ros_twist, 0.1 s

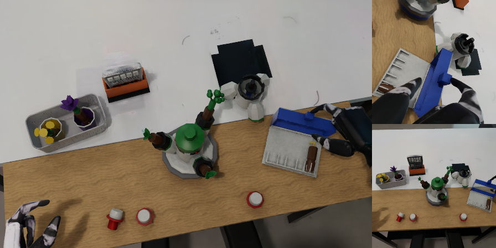R 456 -268 133, 40 58 -71, 89 -5 45, 46, tips 1 88 169, 0 151 180, -12 94 122, -29 102 125, -46 105 121. L 334 296 215, 48 -87 -5, 78 40 49, 28, tips -2 106 158, -3 159 162, 11 110 106, 31 106 108, 49 108 108. Camera 181 63 1005, 34 -5 -94, -15 -99 0

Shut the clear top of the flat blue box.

right_twist: {linear: {x: -0.124, y: 0.055, z: -0.041}, angular: {x: 0.04, y: -0.03, z: -0.04}}
right_gripper: {position: 0.050}
right_thumb: {thumb_x: 0.000, thumb_y: 0.000, thumb_z: 0.000}
right_index: {index_x: 0.000, index_y: 0.000, index_z: 0.000}
right_middle: {middle_x: 0.000, middle_y: 0.000, middle_z: 0.000}
right_ring: {ring_x: 0.000, ring_y: 0.000, ring_z: 0.000}
right_little: {little_x: 0.000, little_y: 0.000, little_z: 0.000}
left_twist: {linear: {x: 0.000, y: 0.000, z: 0.000}, angular: {x: 0.00, y: 0.00, z: 0.00}}
left_gripper: {position: 0.034}
left_thumb: {thumb_x: 0.000, thumb_y: 0.000, thumb_z: 0.000}
left_index: {index_x: 0.000, index_y: 0.000, index_z: 0.000}
left_middle: {middle_x: 0.000, middle_y: 0.000, middle_z: 0.000}
left_ring: {ring_x: 0.000, ring_y: 0.000, ring_z: 0.000}
left_little: {little_x: 0.000, little_y: 0.000, little_z: 0.000}
